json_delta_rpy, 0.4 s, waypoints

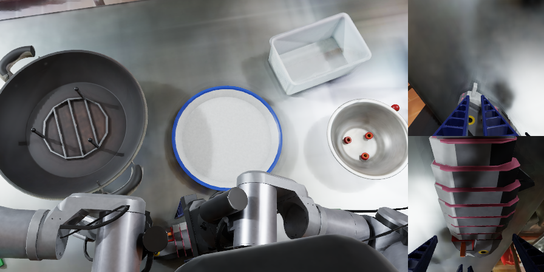R 181 54 40, -3 41 -91, -100 -8 0, 93. L 192 155 49, 4 14 -99, 89 -46 -3, 17. Camera 155 11 838, 30 -5 -95, -17 -99 0

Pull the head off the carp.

{"right": {"position": {"x": -2.9, "y": 6.6, "z": -12.0}, "rotation": {"roll": 0.1, "pitch": 0.1, "yaw": 0.2}}, "left": {"position": {"x": 0.0, "y": 0.0, "z": -14.0}, "rotation": {"roll": -0.2, "pitch": -0.1, "yaw": -0.3}}}
